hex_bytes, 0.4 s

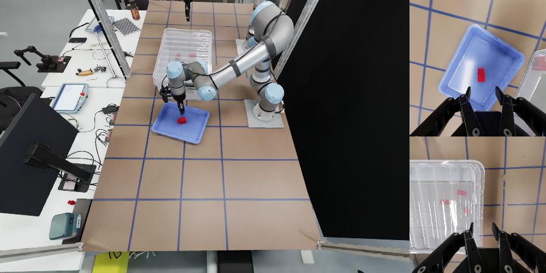R -99 737 1435, 0 100 0, 4 0 100, 50. L -115 869 666, 0 100 1, -25 0 97, 64. Camera 1013, 3 88 48, 100 -4 0

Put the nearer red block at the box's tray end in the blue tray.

done
